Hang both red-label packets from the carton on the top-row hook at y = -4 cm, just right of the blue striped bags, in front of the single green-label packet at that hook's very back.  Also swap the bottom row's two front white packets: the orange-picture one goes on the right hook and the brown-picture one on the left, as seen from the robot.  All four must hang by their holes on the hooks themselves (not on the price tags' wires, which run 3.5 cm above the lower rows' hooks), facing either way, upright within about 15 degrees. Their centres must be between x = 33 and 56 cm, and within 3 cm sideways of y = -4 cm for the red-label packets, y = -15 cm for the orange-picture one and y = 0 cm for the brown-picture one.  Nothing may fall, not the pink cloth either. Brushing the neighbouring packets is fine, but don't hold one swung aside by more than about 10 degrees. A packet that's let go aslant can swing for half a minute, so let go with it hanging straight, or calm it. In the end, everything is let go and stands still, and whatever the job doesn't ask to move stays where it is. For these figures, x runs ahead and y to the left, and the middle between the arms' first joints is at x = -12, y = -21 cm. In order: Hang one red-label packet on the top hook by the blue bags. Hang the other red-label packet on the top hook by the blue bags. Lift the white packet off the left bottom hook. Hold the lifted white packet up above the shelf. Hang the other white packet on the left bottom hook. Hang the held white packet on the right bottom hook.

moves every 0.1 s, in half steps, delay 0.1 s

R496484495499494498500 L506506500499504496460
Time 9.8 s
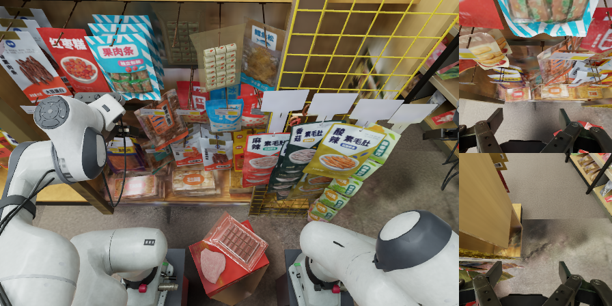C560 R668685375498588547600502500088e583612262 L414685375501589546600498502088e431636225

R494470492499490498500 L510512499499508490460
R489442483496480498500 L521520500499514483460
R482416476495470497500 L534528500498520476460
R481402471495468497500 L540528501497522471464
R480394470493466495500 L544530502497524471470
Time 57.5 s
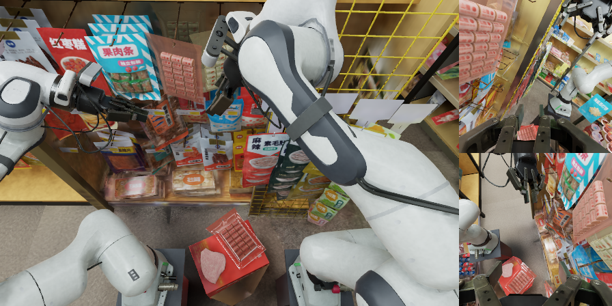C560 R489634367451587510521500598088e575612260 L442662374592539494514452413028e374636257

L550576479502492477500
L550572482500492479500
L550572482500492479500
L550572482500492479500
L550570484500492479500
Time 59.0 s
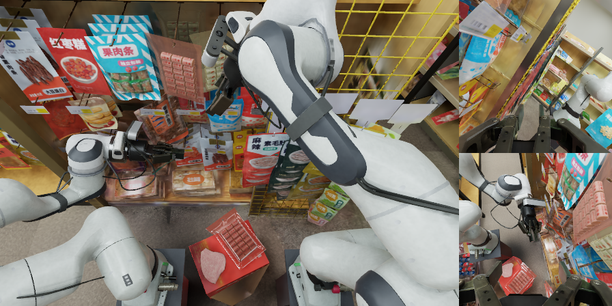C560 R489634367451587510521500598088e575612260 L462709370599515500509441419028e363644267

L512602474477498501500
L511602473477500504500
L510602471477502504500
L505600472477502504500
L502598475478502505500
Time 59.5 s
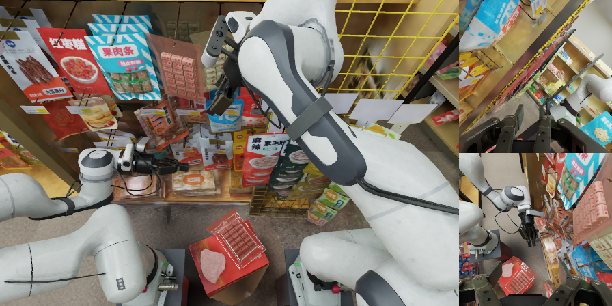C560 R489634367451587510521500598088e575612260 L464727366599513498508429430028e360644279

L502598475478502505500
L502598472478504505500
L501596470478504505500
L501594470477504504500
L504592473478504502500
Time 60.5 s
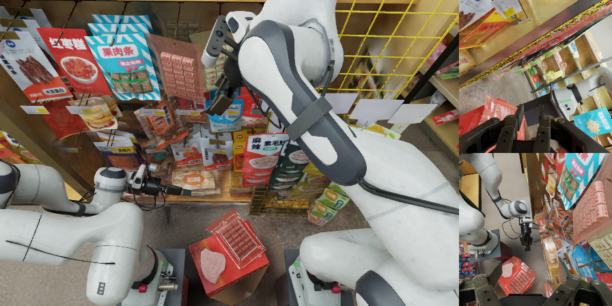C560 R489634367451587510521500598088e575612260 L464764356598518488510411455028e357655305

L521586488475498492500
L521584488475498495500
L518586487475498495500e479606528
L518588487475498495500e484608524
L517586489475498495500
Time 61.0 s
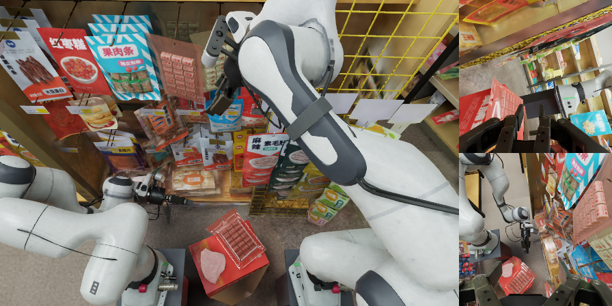C560 R489634367451587510521500598088e575612260 L465781352598515484510405470028e355669315

L519588489476496494500
L521588488475498492500
L522586489476498494500
L525586489478498490500e501620507
L528582490478498487500e504624502
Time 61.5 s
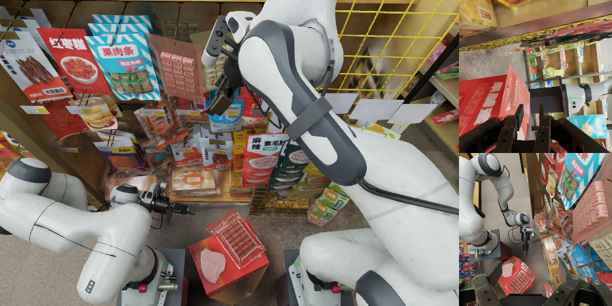C560 R489634367451587510521500598088e575612260 L465798349598514482511402483028e355683321

L529574494481498484500
L527564498484496484500
L527554501487496485500
L524540503491498486500
L519528505493498488500
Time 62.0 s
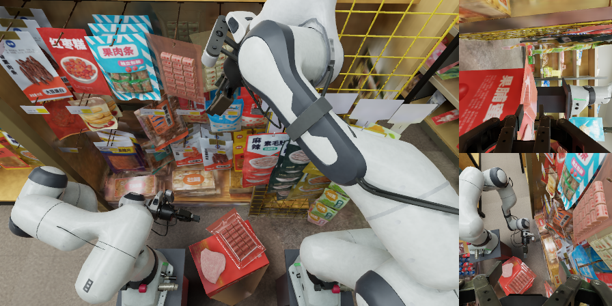C560 R489634367451587510521500598088e575612260 L469815346598507481506400495028e357702324

L515512506495498491500
L511506504495498491500
L510502502496498493500
L510502502498498491500
L510504502498498491500
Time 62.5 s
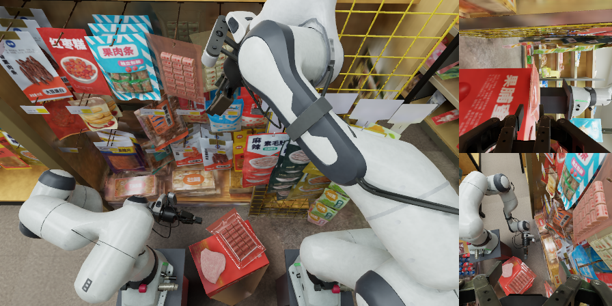C560 R489634367451587510521500598088e575612260 L471820346598504481504400498028e359709326

L513502503497498490500e509522505
L513502503498498491500e511522507
L512500505498498491500
L512494511498496491500
L512488514498494491500
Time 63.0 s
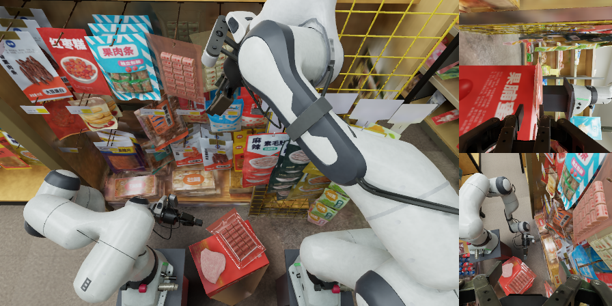C560 R489634367451587510521500598088e575612260 L471823344598503479503400500028e361712327

L509484514498492491500
L509482514499492493500
L509480514499492493500
L509480514499492493500
L509482514499492493500
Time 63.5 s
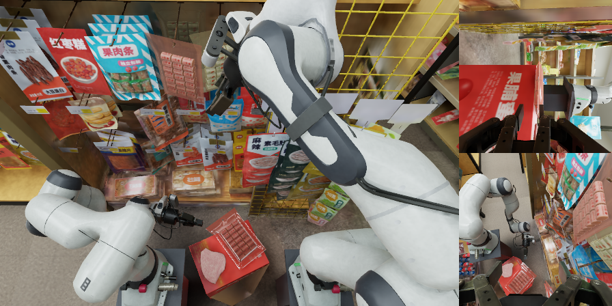C560 R489634367451587510521500598088e575612260 L471824344598502479503400501028e362713328

L506486510500494494500
L505490509502496496500
L504492507
L501494507
L500496503
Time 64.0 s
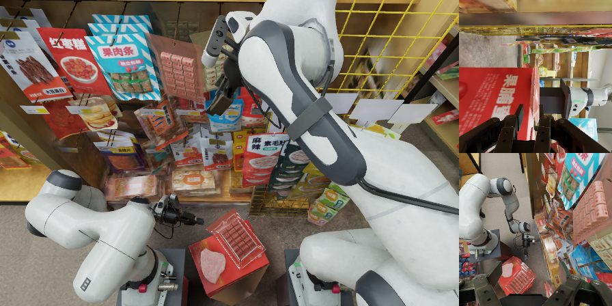C560 R489634367451587510521500598088e575612260 L472822345598500481500400501028e362713327

hold
hold
hold
hold
hold
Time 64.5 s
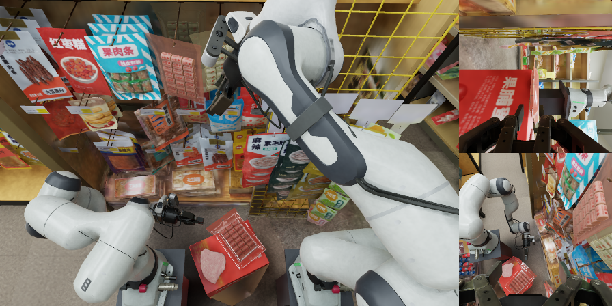C560 R489634367451587510521500598088e575612260 L472822346598499482500400501028e361714326

L506500495500500500500
L513500494500498500500
L529502491
L543504490501494502500
L555506491500494503500
L559506492500494503500e513512512
L544506497e514506520
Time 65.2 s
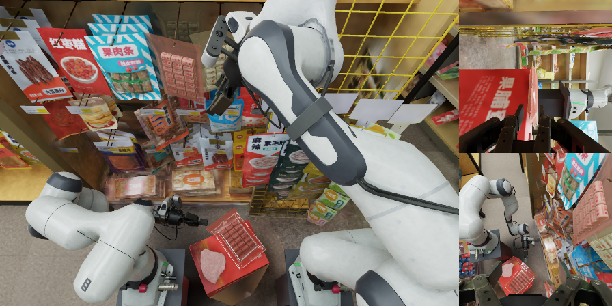C560 R489634367451587510521500598088e575612260 L478821344599498483498400501028e362715326

L537508495
L532512494501502507500
L530512493501502507500
L523512494501502507500
L522512492501502507500e521490537
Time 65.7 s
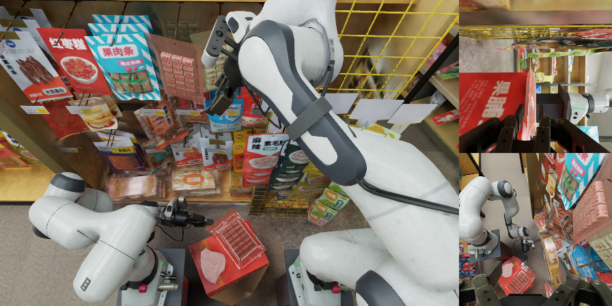C560 R489634367451587510521500598088e575612260 L485821344599497486497400501028e363717327

L520512493501502507500e523490540
L522514489501504507500
L518514485501508507500
L517514486501506507500
L512514490501504507500
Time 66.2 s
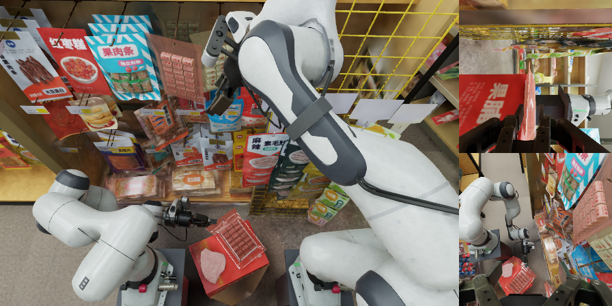C560 R489634367451587510521500598088e575612260 L488820344599496486497400501028e365718330

L509514492501502507500e517488530
L508512494501502507500e516488528
L505514491501504507500
L501514489501506507500
L497514490501506507473
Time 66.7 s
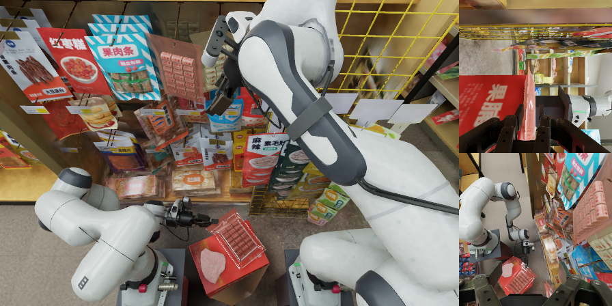C560 R489634367451587510521500598088e575612260 L491820344599496487496400501028e367718332

L495512491501504507473
L495508494500504506473
L492502496500504503489
L493500498
L492500496
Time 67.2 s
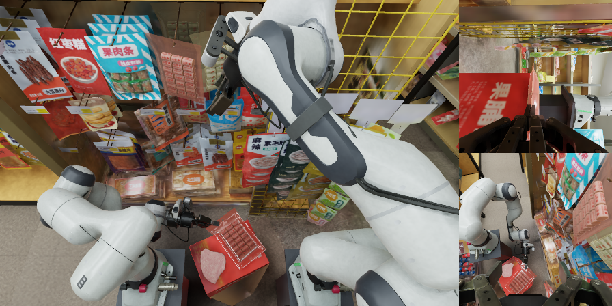C560 R489634367451587510521500598088e575612260 L491822343599499485499400501003e368717334

L492498499
L493498498
L493500498
L493498498
L495498497
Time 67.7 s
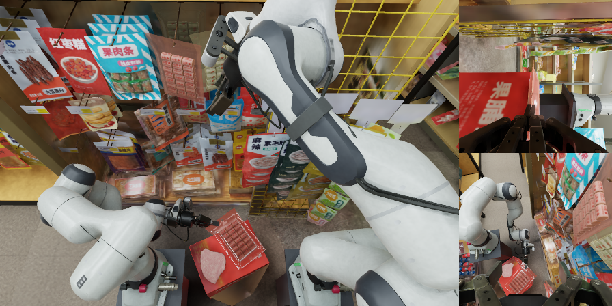C560 R489634367451587510521500598088e575612260 L491822343599500484500400500003e369716335

L496498498
L496498498
hold
hold
hold
L499486498503500503497
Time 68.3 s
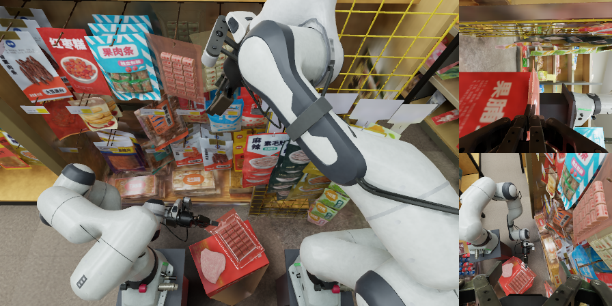C560 R489634367451587510521500598088e575612260 L490822343599500484500400501003e368716335

L497472500505500503497
L490438501513500510497
L486406502519500513497
L481370511526500512497
L476344521530498511497
L472328529534498506497
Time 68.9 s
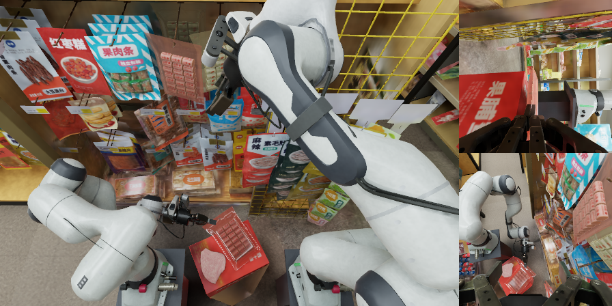C560 R489634367451587510521500598088e575612260 L488816343598506483505400493003e365707335

L481362521525496502497
L482362523526496499497e460390434
L485360528529494497497
L485344538535494494497
L479330544539494496498
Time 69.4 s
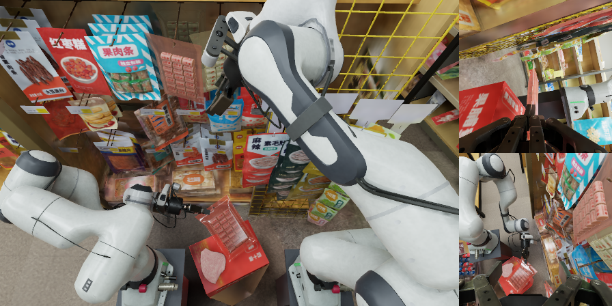C560 R489634367451587510521500598088e575612260 L481790348598513485509404473003e358681326

L472326542540494498498
L470326539540496498498e487376370
L467326535540496498498e496384362
L467326535540496498498
L467328535541498496498
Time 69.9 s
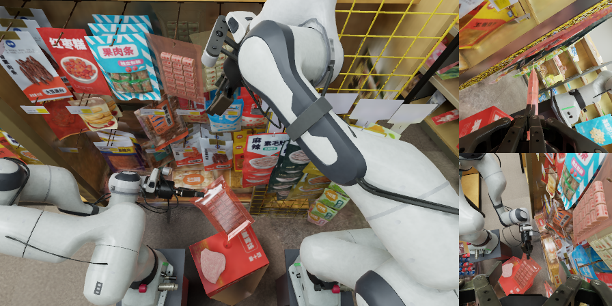C560 R489634367451587510521500598088e575612260 L476762357598515492509413451003e355660307

L466332537541498496498
L465332540541498496498
L464332544540496495498
L463330549540494495498
L461326553539492493498
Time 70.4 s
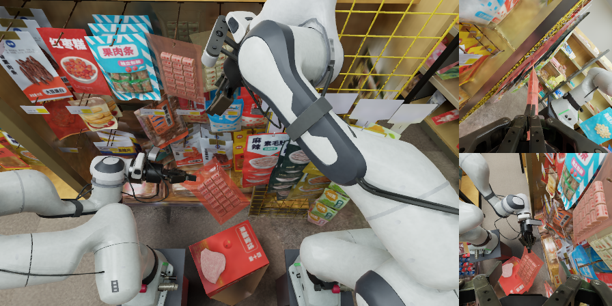C560 R489634367451587510521500598088e575612260 L470734362598517495509428431003e360645285

L472368544528492492498e511506402
L470362546528492492498e505522407
L466346544526496494498
L473362539522496492498
L461338541522496492498
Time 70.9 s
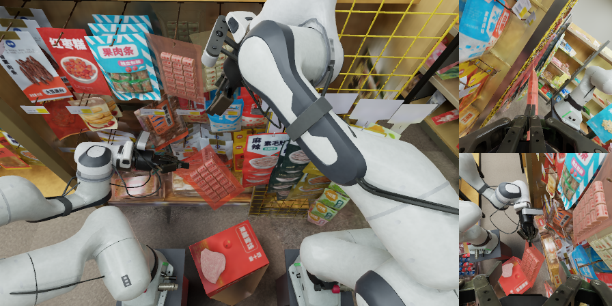C560 R489634367451587510521500598088e575612260 L465717366598521498511441420003e366640269

L464364538517494489498
L452340533516496491498
L459364529514496491498
L446340522515498496498
L454364520515496496498
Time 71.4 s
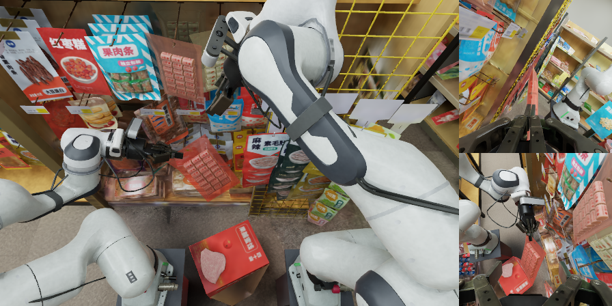C560 R489634367451587510521500598088e575612260 L462704367597524497511445417003e369639261

L442342515516498500498
L451368513514498498498
L440346506514500501498
L430328504515502506498
L437348503514500504498
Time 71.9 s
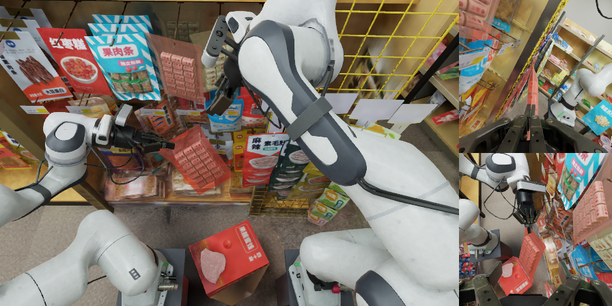C560 R489634367451587510521500598088e575612260 L456688368596528495511448415003e373638255

L430334501515500508498
L443370501514498504498
L435352494514500507498
L425334492515500508498
L434352493514498507498
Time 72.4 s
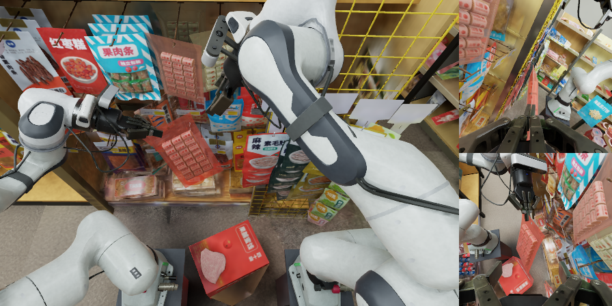C560 R489634367451587510521500598088e575612260 L450671368594534492511451414003e374638253

L434340496516500510498
L435332494516502513498
L446358495515500508498
L468354514517504517498
L489354530521508524498
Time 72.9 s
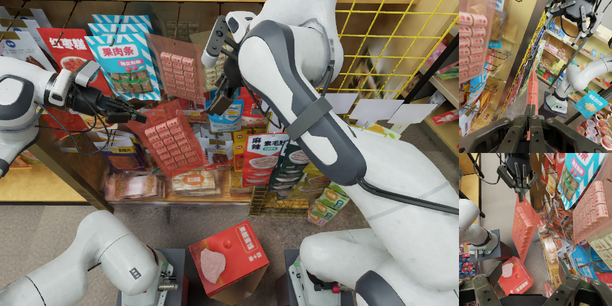C560 R489634367451587510521500598088e575612260 L443653367590542491512456411003e375636254

L517346548524512535498
L516372547519508529498
L527370561520508533498
L529380572522508536498
L531374584525508539498
